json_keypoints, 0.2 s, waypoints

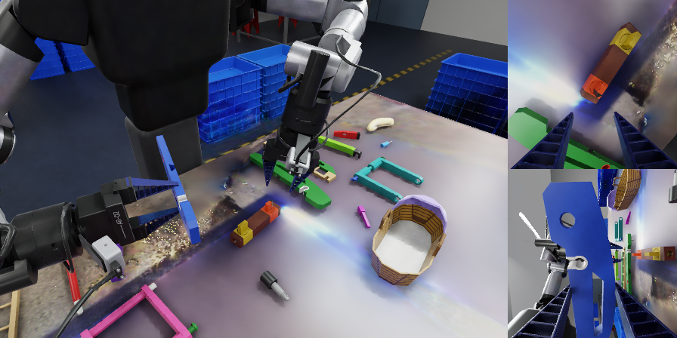R 322 -170 181, 29 96 -1, 0 0 -100, 56. L 336 79 85, -4 -28 -96, -71 -66 23, 55. Camera 720 -321 550, -61 51 -60, 64 77 0
{"right": {"points": [287.5, -284.4, 181.7, 322.3, -169.3, 219.2, 322.0, -169.7, 142.8]}, "left": {"points": [341.2, 113.0, 199.7, 309.0, 54.0, 93.5, 362.6, 103.6, 76.2]}}

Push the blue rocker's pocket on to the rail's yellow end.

{"right": {"points": [287.6, -284.5, 182.7, 322.3, -169.5, 199.7, 322.5, -169.8, 164.4]}, "left": {"points": [336.1, 77.5, 190.5, 301.0, 36.8, 76.7, 374.2, 55.6, 72.6]}}
